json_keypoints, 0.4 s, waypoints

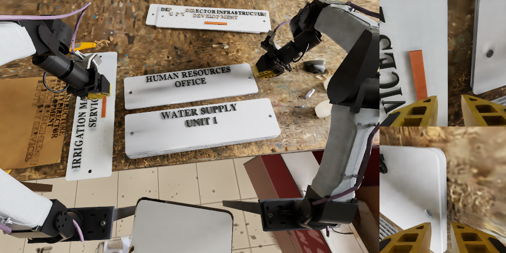R 453 -269 26, -9 58 -81, 9 -81 -59, 17. L 369 253 53, 3 -33 -94, 8 -94 33, 22. Camera 54 4 554, 36 -3 -93, -4 -100 2
{"right": {"points": [463.7, -339.0, 122.7, 451.9, -254.3, 36.5, 455.1, -284.4, 14.5]}, "left": {"points": [365.6, 293.2, 165.7, 370.7, 233.9, 59.5, 367.2, 273.0, 45.6]}}

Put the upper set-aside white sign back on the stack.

{"right": {"points": [466.0, -338.1, 122.9, 454.1, -253.0, 37.0, 457.4, -283.9, 14.5]}, "left": {"points": [386.4, 286.1, 127.9, 395.7, 201.0, 41.4, 391.6, 233.8, 18.1]}}
